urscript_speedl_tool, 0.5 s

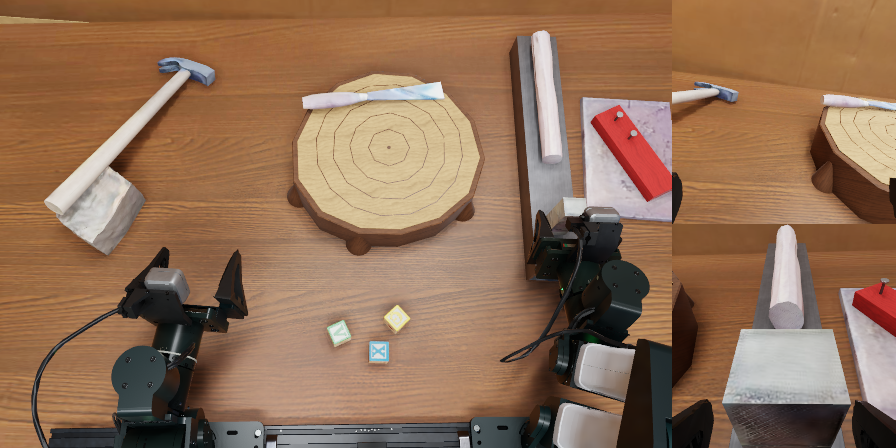R 340 806 289, 4 32 95, 100 0 -4, 66. L -187 721 204, 13 11 99, 98 -19 -11, 98. Camera 900, -1 94 33, 100 1 0

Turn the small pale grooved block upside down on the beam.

speedl(in_tool([0.000, 0.000, 0.000, 0.00, 0.00, 0.00]), a=5) # right
rq_move(189) # right
speedl(in_tool([0.000, 0.000, 0.000, 0.00, 0.00, 0.00]), a=5) # left
rq_move(0) # left
